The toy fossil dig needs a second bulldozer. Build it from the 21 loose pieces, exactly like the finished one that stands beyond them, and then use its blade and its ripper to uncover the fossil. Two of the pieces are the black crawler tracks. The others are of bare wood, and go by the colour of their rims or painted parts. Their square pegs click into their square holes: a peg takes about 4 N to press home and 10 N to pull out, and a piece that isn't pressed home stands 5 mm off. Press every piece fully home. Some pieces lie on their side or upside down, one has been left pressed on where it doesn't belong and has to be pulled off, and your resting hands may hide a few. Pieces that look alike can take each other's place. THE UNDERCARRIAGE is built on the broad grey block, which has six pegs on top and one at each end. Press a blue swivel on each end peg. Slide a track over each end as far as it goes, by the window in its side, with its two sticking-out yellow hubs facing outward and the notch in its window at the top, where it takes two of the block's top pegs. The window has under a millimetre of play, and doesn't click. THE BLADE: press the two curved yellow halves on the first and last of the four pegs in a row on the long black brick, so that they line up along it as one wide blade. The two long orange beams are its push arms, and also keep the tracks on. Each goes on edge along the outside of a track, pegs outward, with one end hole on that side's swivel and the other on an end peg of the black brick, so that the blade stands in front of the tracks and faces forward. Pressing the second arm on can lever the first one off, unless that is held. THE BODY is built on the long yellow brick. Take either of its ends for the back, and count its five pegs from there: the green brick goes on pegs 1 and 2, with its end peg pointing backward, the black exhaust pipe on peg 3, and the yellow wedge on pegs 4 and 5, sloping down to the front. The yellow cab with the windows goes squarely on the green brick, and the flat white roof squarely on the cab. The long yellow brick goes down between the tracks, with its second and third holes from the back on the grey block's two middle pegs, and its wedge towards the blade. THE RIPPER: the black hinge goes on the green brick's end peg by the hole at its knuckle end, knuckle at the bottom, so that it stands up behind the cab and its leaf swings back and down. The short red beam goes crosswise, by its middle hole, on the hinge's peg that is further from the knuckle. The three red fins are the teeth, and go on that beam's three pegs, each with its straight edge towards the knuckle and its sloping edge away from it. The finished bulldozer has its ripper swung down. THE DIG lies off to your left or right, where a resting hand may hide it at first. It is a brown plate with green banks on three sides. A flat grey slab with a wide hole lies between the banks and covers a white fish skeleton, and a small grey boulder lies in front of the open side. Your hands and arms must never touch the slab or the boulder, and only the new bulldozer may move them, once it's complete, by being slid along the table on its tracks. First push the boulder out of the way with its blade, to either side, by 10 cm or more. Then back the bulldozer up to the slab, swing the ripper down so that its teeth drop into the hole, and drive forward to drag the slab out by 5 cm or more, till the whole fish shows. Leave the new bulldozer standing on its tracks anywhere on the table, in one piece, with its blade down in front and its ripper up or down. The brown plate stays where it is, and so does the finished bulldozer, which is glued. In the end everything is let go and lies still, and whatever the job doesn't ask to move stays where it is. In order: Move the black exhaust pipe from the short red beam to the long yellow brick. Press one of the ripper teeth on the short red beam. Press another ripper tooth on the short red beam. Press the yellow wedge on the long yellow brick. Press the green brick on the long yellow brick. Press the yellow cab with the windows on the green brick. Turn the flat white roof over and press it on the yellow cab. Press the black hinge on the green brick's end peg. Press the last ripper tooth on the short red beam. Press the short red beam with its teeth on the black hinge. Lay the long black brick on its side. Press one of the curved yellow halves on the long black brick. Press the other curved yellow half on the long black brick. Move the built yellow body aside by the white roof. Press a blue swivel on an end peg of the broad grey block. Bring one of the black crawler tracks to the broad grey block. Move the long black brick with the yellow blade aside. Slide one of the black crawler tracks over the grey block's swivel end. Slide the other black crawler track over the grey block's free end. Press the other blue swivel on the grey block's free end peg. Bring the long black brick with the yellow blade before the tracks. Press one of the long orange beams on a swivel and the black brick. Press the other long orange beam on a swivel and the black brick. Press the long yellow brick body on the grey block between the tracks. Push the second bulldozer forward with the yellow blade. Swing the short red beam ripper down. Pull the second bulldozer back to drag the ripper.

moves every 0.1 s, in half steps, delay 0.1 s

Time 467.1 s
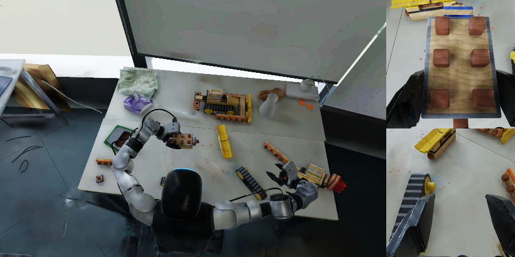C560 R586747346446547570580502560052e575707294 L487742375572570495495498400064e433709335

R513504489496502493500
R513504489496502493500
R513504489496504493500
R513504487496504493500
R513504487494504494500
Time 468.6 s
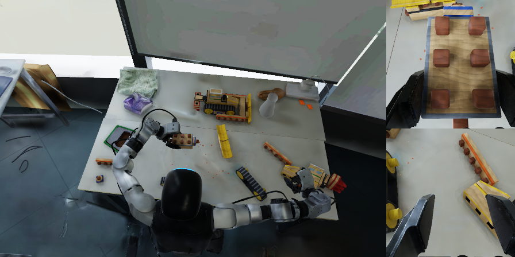C560 R607748337477559577594494533052e575708291 L487742375572570495495498400064e433709335

R583462457494524468500
R573464458495522470500
R571454460495518464500
R573440458496516455500
R547438470497502451500
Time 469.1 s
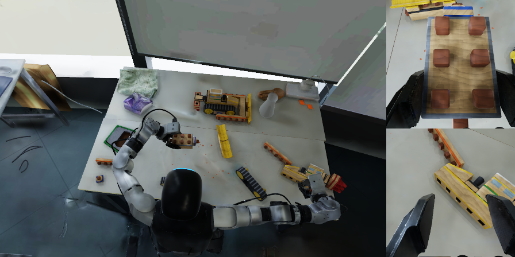C560 R620743331499562578596478519052e576710289 L487742375572570495495498400064e433709335

R514442485497488453500
R473464500500478468500e489408480
R439496505498472486500
R426538511494472502500
R436528504493470504500
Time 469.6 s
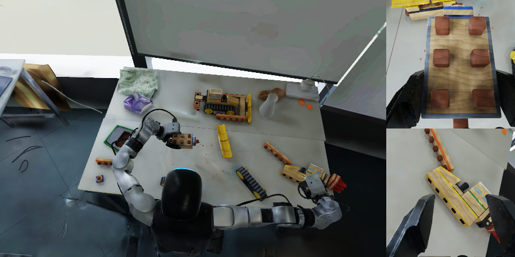C560 R617738331501559580588461528052e574700286 L487742375572570495495498400063e433709335

R465516496494480502500
R491506490495492497500
R505500488494498496500
R509496489494502494500
R509496489494502494500
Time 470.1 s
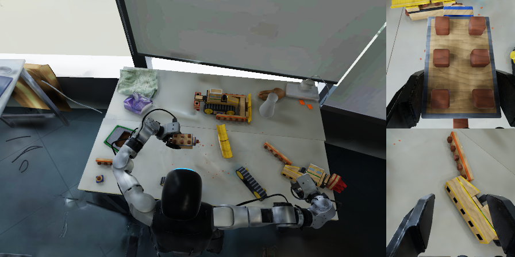C560 R609741332489559580586465538052e574700286 L487742375572570495495498400063e433709335

R511496488494502494500
R510498486494502494500
R510498486494502494500
R510498486494502494500
R509496489494502494500
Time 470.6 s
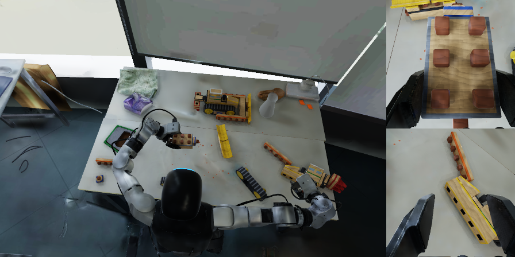C560 R610741332489559580586465538052e574700286 L487742375572570495495498400063e433709335

R509496489494502494500
R508498491496502495500
R508498491496502495500
R508498491496502495500
R506496492496500495500
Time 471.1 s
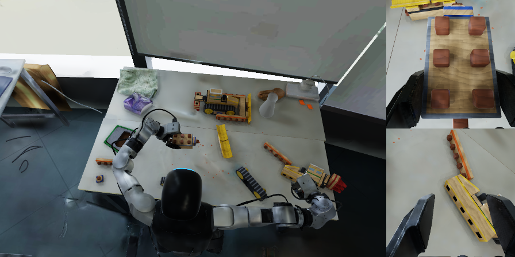C560 R610741332490560579586464538052e574700285 L487742375572570495495498400063e433709335

R506498492496500495500
R506498492496500495500
R506498492
R506498492
R506498492
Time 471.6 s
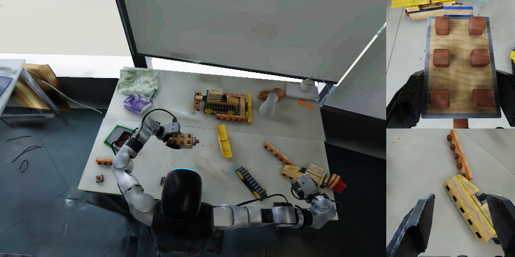C560 R610740331490560579585464538052e574700285 L487742375572570495495498400063e433709335

R507496496
R505496496
R503496497
R506498498
R504498499
R504498499
R504498499
R504498499
R504498499
R503498497
R503498497
R507498496e500500500
R515498495499506496500e500502500
R527494491500510494500e502504499
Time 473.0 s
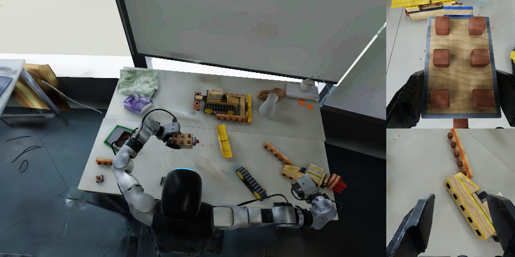C560 R610740331491561578585464538052e574699285 L487742375572570495495498400063e433709335

R539494485499516492500e502506499
R551488482501520489500e502510499
R558486477500522487500e504514499
R565480473499524484500e504516499
R568474470500526481500e503518497
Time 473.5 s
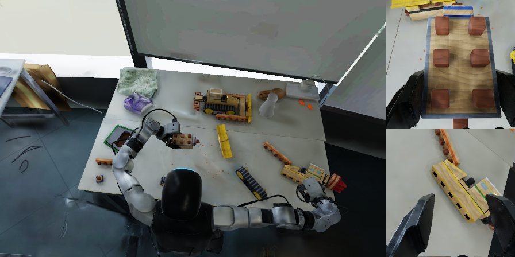C560 R619740327504562578587459528052e575702285 L487742375572570495495498400063e433709335

R569468467501526479500e503520495
R568462470503524476500e504522492
R561454474505522475500e503524491
R552444479506518473500e503522489
R543440484508514474500e501522485
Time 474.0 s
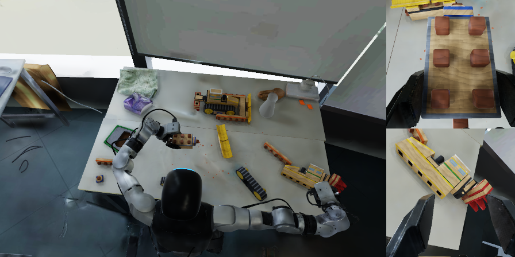C560 R632734320526560576584447513052e575707283 L487742375572570495495498400063e433709335

R531442492508508474500e500532481
R518448496507504477500e500540475
R504454501504500480500e498542469
R492462502503496484500e496542455
R462464531505482490500e491524446
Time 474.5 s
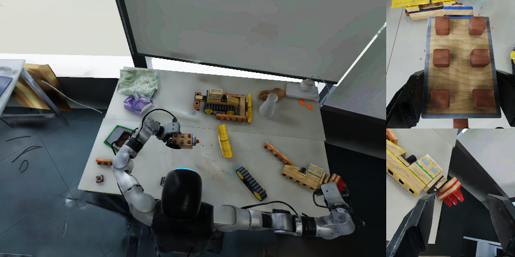C560 R638725316540551576575434505052e575712281 L487742375572570495495498400063e433709335

R440462561516472497500e491514459
R431482554514472504500e490520463
R420492547509470510500e488514464
R410506541507470515500e488512462
R400516536505470522500e485508461
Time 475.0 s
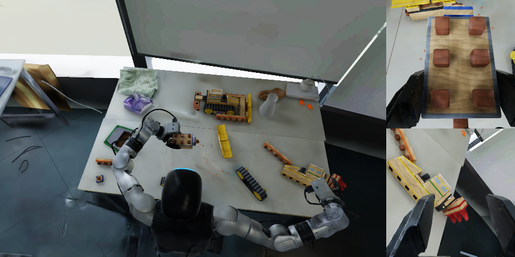C560 R625722324526548584573434516052e573716270 L487742375572570495495498400063e433709335

R392522531500468527500e483504461
R388526524500470532500e484502463
R385530514497472537500e481500462
R382532506496474539500e480498462
R382528500494476540500e480496464
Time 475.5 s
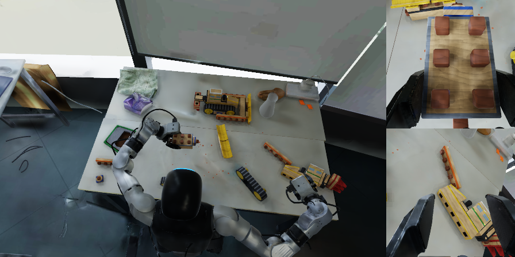C560 R602730329495553584581452535052e569717262 L487742375572570495495498400063e433709335

R386526493492478540500e479494467
R391522487491480538500e479492469
R398518484491484537500e480492471
R408514481492486534500e481492473
R420510480491490532500e482492476
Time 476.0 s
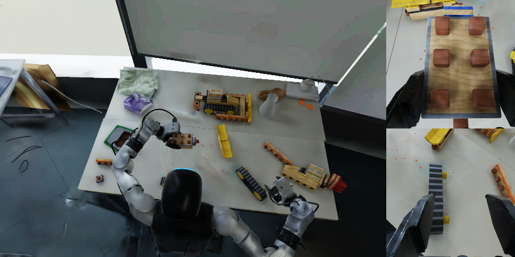C560 R577736327465554577583480552052e565715255 L487742375572570495495498400063e433709335

R433506480492492528500e485494480
R446502484493494523500e486494483
R462500487495496516500e490496489
R478498490497500509500e493496490
R494498494e494498494
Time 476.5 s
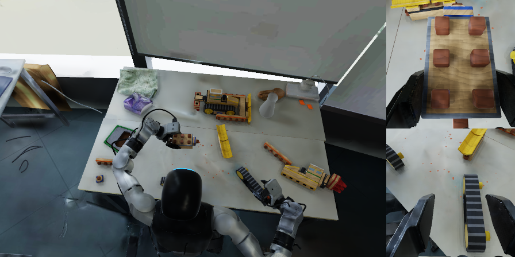C560 R564738324450551570581499558052e563714252 L487742375572570495495499400063e433709335

R501498496
R505496496
R505496496
R508496498
R508496498
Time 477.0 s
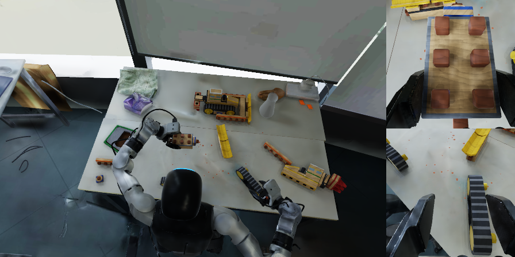C560 R563738324449550570581501559052e563714252 L487742375572570495495499400063e433709335

R508496498
R508496498
R508496498
R508496498
R508496498
R504498499
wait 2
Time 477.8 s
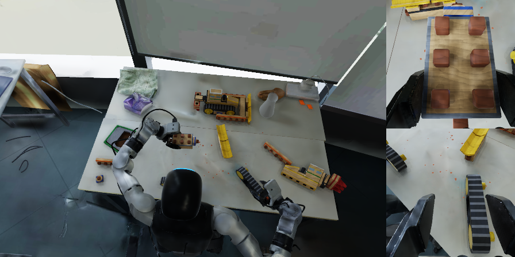C560 R563738324450550570582500558052e562714252 L487742375572570495495499400063e433709335

R513526508
R524548517
R530564520
R520550510
R517542507
R515536508
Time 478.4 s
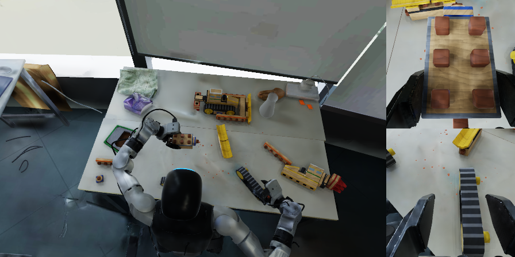C560 R567746327450549571582500557052e565719255 L487742375572570495495499400063e433709335

R516536510
R513532506
R510526505
R506522504
R506520504
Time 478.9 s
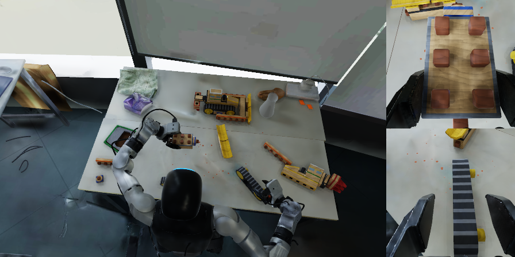C560 R570752329451550572583500556052e566722258 L487742375572570495495499400063e433709335

R506518504
R506518504
R503514503
R503508501
hold
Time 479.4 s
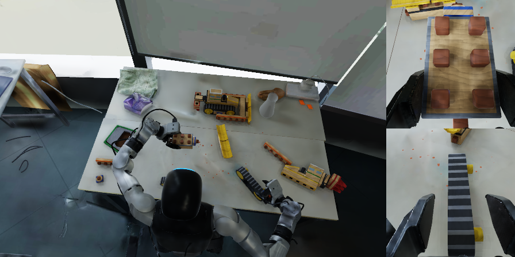C560 R571755330451550572583501556052e566724260 L487742375572570495495499400063e433709335

hold
hold
hold
hold
hold
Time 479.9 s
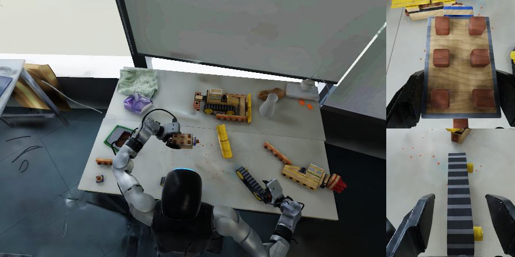C560 R571755330451550571582500557052e566724260 L487742375572570495495499400063e433710335

hold
R490510509500498500500 L514528498
R483518520499496498500 L527554493
R480522523 L533568491500504500490
R480520521 L534572489
R483518518 L531574492
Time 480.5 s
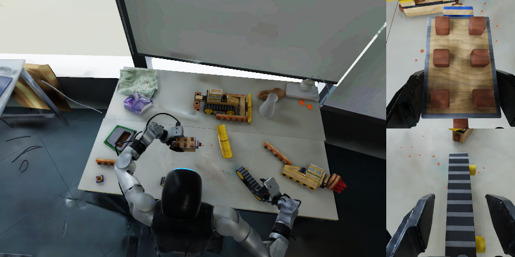C560 R569758333450551570581499558052e567725262 L491750374572569495494498400063e435714336

R484516516 L525574494
R489512510 L516548497
R492508507 L511540496
R493504504 L510538497498502501490
R493504504 L511542494
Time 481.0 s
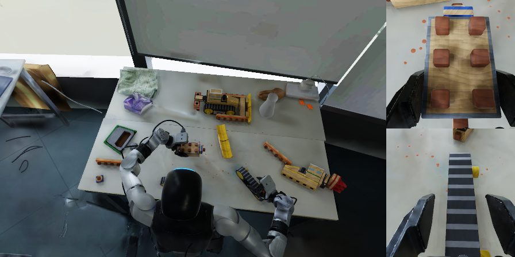C560 R567761335450551570581500558052e567727263 L495762374572570495494499400063e438720337

R493502504 L507536496
R496502506 L503532495
R495502504 L504526494
R495502504 L504524494
R497502503 L504522494
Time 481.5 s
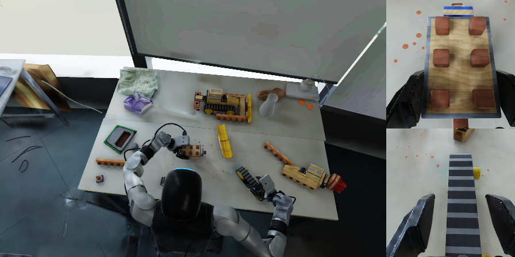C560 R566761336450551570581500558052e567727264 L496768374571570494494498400063e441724337

R495500504 L504522494
R495502504 L503516495
R494504506 L503510495
R493502504 L502508493
R494502502 L502506493
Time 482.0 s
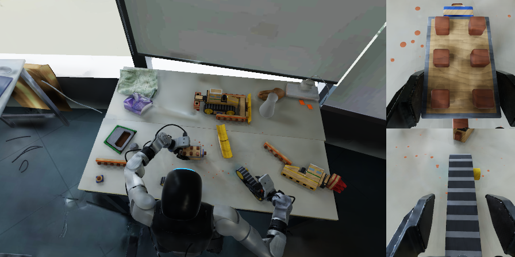C560 R566762337450552570581500558052e567727264 L497770374571570495494498400063e442725337

R496500501500498500460 L502506493
R498500501500500500460 L502506493
R498500501501500502462 L502506493
R498500501501500502470 L502506493
R500500500500500500470 L502506493
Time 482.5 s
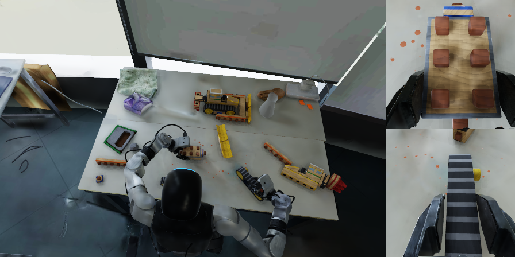C560 R566762337450552570581500559031e567727264 L497770374571570495494498400063e442725337

R500500500500500500470 L502506493
L502506493
L502506493
L502506493
L502504493
L503504495
L503502495
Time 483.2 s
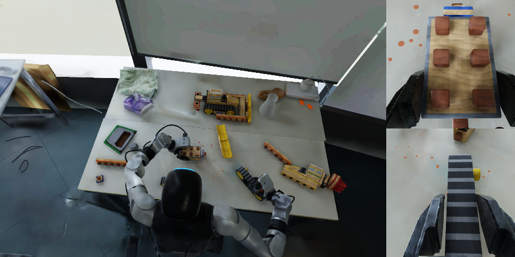C560 R566762337450552569581500559031e567727264 L497771374571570494494498400063e442725337

hold
hold
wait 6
R500484500
R500470500
R499444503
